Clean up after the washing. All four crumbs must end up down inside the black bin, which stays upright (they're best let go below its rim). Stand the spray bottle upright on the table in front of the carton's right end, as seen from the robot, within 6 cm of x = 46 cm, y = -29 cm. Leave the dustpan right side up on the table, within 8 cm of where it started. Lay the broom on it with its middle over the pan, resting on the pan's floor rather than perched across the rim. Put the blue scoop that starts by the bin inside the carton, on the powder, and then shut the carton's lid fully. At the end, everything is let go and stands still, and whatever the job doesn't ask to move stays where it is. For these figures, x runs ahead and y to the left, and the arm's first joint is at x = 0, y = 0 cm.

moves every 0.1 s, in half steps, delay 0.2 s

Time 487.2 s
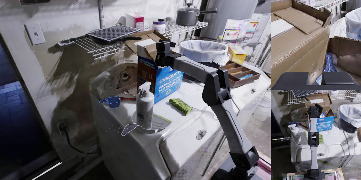C535 R540604478511527596597518484001

hold
R498498501502500499523
R498498501502500499523
R500500500502500499520
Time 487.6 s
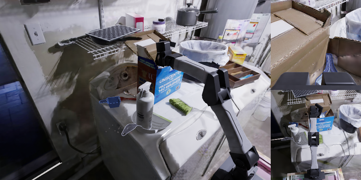C535 R540604478511527596597518484003

hold
hold
hold
hold
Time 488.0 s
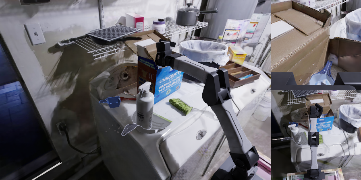C535 R540604478511526596597519484024

R501506498
R501506498
hold
R502496499
